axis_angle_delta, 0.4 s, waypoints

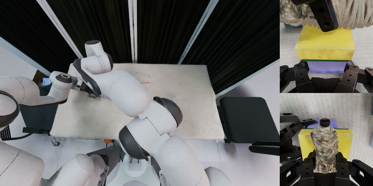R 497 251 104, -34 2 -94, -6 -100 0, 31. L 498 284 23, -5 -84 -54, -100 6 0, 58. Camera 189 -12 856, 36 1 -93, 7 -100 1

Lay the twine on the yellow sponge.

right position: 0.0 0.0 0.0; rotation: -0.41 -0.02 0.91 0.2; gripper: 6.4
left gripper: 1.9
